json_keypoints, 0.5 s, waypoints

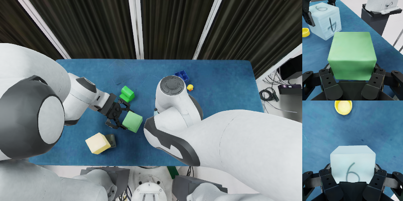R 335 -19 112, 1 0 -100, -82 -57 -1, 66. L 302 145 80, -27 -76 -59, -95 32 1, 66. Camera 113 16 870, 36 4 -93, 11 -99 0
{"right": {"points": [333.9, -19.1, 231.7, 370.4, 4.9, 112.0, 300.0, -43.7, 111.3]}, "left": {"points": [334.6, 236.7, 150.5, 262.0, 158.8, 80.6, 343.0, 131.1, 79.7]}}

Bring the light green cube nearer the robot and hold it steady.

{"right": {"points": [321.6, 42.2, 265.8, 343.3, 48.6, 145.7, 299.6, 35.9, 145.8]}, "left": {"points": [328.9, 244.7, 102.5, 292.4, 150.5, 33.9, 337.5, 144.2, 33.8]}}
